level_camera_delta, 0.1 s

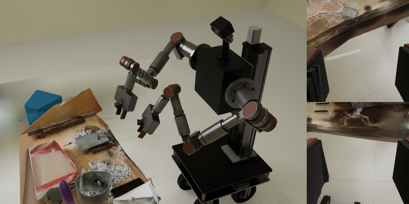R -179 1134 1534, -29 93 -20, -56 0 83, 40. L -66 1161 1408, -50 86 -5, -12 -1 99, 39. Base. Camera 1295, 0 56 83, 100 0 0

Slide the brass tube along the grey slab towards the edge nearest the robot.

R500500500500500500499 L500500500500500500499 B510499500
